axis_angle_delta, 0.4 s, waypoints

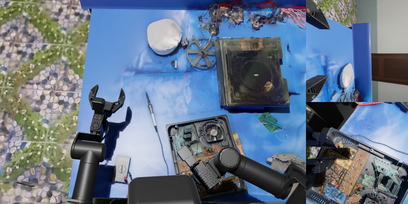R 189 -162 127, 0 1 -100, 61 -79 0, 26. L 595 226 170, 96 -13 -24, -14 -99 -2, 108. Camera 72 9 1351, 35 2 -94, 2 -100 -1

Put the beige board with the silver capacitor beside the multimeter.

right position: -3.7 1.6 -3.4; rotation: -0.18 0.48 0.86 0.4; gripper: 2.5
